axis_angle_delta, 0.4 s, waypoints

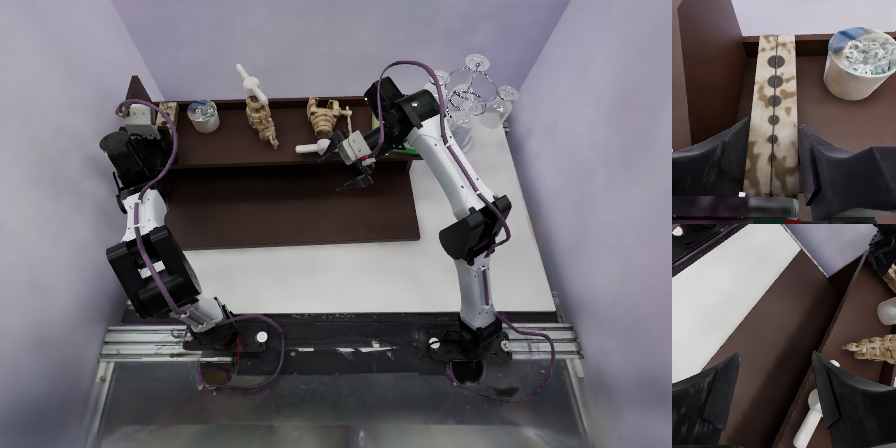R 311 52 298, -36 82 -44, 68 56 47, 74. L 434 484 237, 97 9 -21, 8 -100 -4, 44. Camera -167 39 971, 46 0 -89, 3 -100 2

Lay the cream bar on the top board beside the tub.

right rotation: 0.35 -0.83 0.44 0.1
left position: -0.4 -0.7 -2.0; rotation: -0.76 0.65 0.06 3.3; gripper: 0.0
